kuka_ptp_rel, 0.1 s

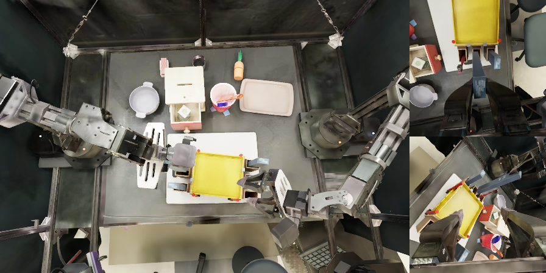R joints 48 -7 10 -50 63 17, -216 -86 317, 12 80 -59, 63 39 67, 64. L joints -23 -5 -5 4 85 -16, -128 116 298, -5 -26 -96, -99 13 2, 11. Camera -221 20 925, 25 -1 -97, -4 -100 0

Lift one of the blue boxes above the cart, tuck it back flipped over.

R: PTP_REL {A1 -0.02, A2 -0.17, A3 0.24, A4 -0.04, A5 -0.12, A6 11.66}
R: GRIP(65.3)
L: PTP_REL {A1 -0.01, A2 -0.01, A3 0.08, A4 0.01, A5 -0.08, A6 -0.01}
L: GRIP(0.0)
